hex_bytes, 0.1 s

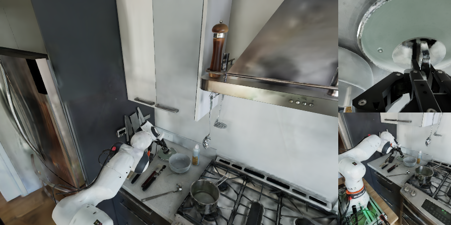R -12 936 1159, 54 83 8, -14 0 99, 14. Camera 988, 0 44 90, 100 0 0

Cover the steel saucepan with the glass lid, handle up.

7977D66F9812804821FF7
